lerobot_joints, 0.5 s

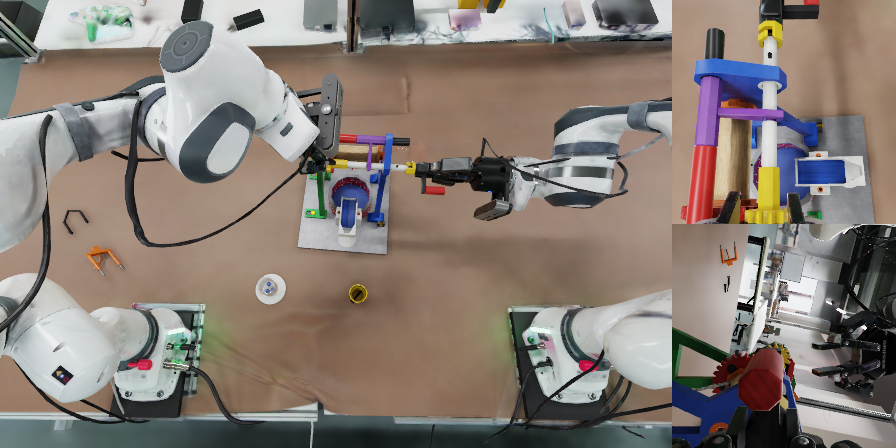R joints 24 -7 -2 -159 114 102 102, 338 -145 281, 10 100 0, -20 2 98, 25. L joints -38 -13 -13 -132 -19 144 59, 344 55 343, 15 -42 -90, -98 9 -20, 30. Camera -10 28 930, 33 2 -94, 0 -100 -3
{"right_j1.pos": 23.8, "right_j2.pos": -6.9, "right_j3.pos": -2.3, "right_j4.pos": -159.3, "right_j5.pos": 114.3, "right_j6.pos": 102.4, "right_j7.pos": 102.1, "right_grip.pos": 30, "left_j1.pos": -38.2, "left_j2.pos": -13.4, "left_j3.pos": -12.5, "left_j4.pos": -131.9, "left_j5.pos": -19.2, "left_j6.pos": 143.5, "left_j7.pos": 58.8, "left_grip.pos": 35}

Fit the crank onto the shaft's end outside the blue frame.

{"right_j1.pos": 24.4, "right_j2.pos": -6.7, "right_j3.pos": -1.8, "right_j4.pos": -158.8, "right_j5.pos": 115.3, "right_j6.pos": 102.9, "right_j7.pos": 101.6, "right_grip.pos": 0, "left_j1.pos": -38.2, "left_j2.pos": -13.4, "left_j3.pos": -12.5, "left_j4.pos": -131.9, "left_j5.pos": -19.2, "left_j6.pos": 143.5, "left_j7.pos": 58.8, "left_grip.pos": 34}
